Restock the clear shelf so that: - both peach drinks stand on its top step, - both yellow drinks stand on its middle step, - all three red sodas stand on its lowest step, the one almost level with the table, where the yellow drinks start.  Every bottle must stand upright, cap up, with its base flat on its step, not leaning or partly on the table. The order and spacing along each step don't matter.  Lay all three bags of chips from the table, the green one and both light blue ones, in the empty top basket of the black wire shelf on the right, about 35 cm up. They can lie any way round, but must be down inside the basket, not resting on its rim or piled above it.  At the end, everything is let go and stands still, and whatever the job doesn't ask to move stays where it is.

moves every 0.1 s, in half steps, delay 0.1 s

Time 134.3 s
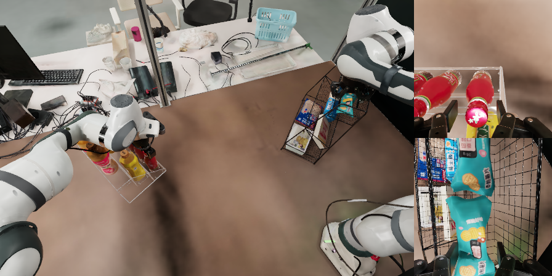C559 R638670390529595485583467455054e646595285 L433723365500600500573500432056e395619257

R487440505 L501456502
R484406508 L501432502
R486372525509500497500 L506402504
R486354543522498496500 L512380504
R490358555530498493500 L520380503
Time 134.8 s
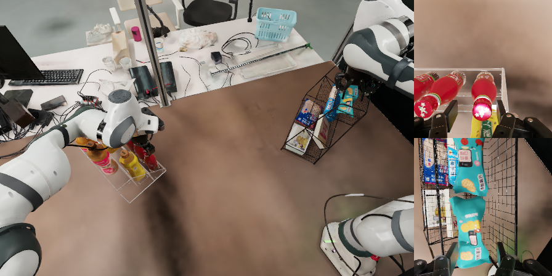C559 R636657392529595489583470453054e646595284 L433716368499600502573502432056e396619256

R496368557533498492500 L525390506
R498400546527500492500 L525418504494502496500
R497428537519500495500 L522442501493502494500
R497462527511500496500 L516468498493500494500
R497482520 L511484496493500494500
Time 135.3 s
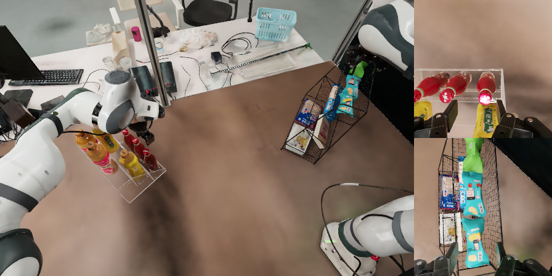C559 R636636399531595508583477449054e646595282 L435700370497600503573504432056e398617255

R497494514 L511494494492500495500
R496496512 L510496492491500493500
R495498510 L511496494493500492500
R495498510 L512494493493500494500
R495498510 L512492493493502494500
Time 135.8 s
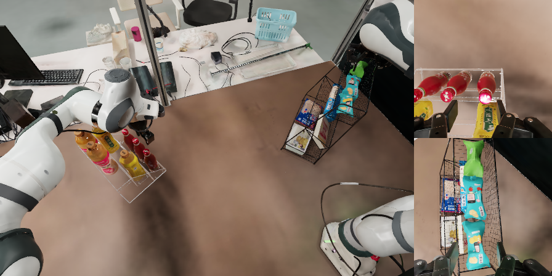C559 R636635400532594510583477449054e646595282 L435699370497600502573504432056e398618255

R495498510 L512492493493502494500
R495498510 L511492494493500494500
R495498510 L511492494493500494500
R495498510 L511492494493500494500
R497498510 L511492494493500494500
R501500508 L511492494493500494500
R502500506 L513494495493502494500
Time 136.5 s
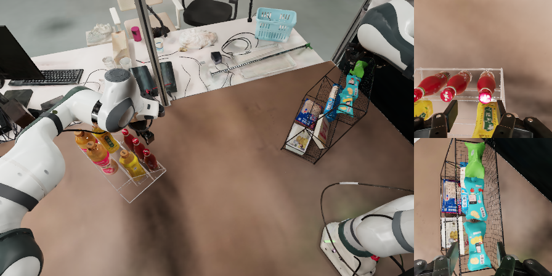C559 R635635401533594510583477449054e646595282 L435699370497600502573503432056e398618255

L511496496495502493500
L508500499498502494500
L506502498
L504500499
hold
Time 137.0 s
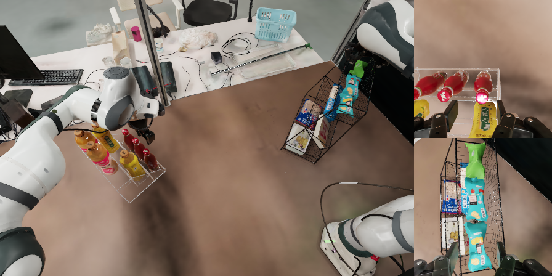C559 R635635401533594510583477449054e646595283 L436698370499600500574501433056e398618256

hold
hold
hold
hold
hold
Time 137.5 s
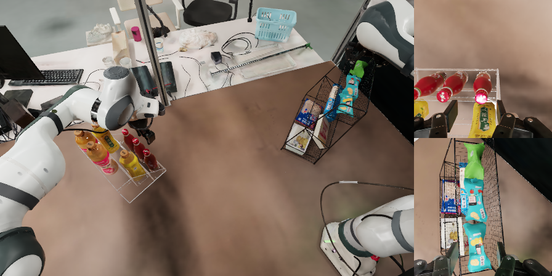C559 R636635402533594509582476448054e645595284 L437698369499600500574501433056e398618256

hold
hold
hold
hold
hold
